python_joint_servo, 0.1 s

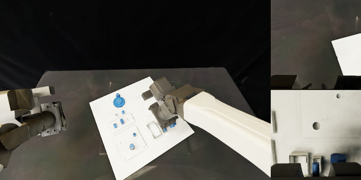R joints 26 107 79 -50 0 1, 313 -100 47, 18 9 -98, 42 -91 0, 11. L joints 9 81 60 -34 0 0, 329 300 113, 57 9 -82, 15 -99 0, 21. Camera 173 26 553, 56 -3 -83, -7 -100 -1
right.servo_j([0.447, 1.869, 1.378, -0.879, -0.003, 0.011])
right.gripper.move(0.011)
left.servo_j([0.150, 1.410, 1.050, -0.596, -0.003, -0.001])
left.gripper.move(0.021)

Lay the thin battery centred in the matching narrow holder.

right.servo_j([0.444, 1.873, 1.378, -0.876, 0.001, 0.013])
right.gripper.move(0.000)
left.gripper.move(0.022)
